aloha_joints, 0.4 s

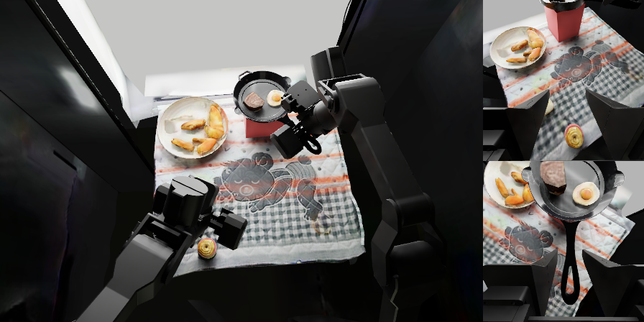R joints 7 126 121 -65 -10 -26, 497 -159 137, 31 21 -93, 56 -83 0, 39. L joints -30 86 57 -21 0 -1, 345 50 118, 56 -32 -77, -49 -87 0, 58. Camera 150 -5 765, 41 -2 -91, -8 -100 -1
[-0.524, 1.506, 0.994, -0.366, -0.006, -0.010, 0.67, 0.126, 2.201, 2.118, -1.142, -0.171, -0.447, 0.45]

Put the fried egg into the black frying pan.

[-0.524, 1.506, 0.994, -0.366, -0.006, -0.010, 0.68, 0.117, 2.171, 2.278, -1.320, -0.182, -0.451, 0.46]
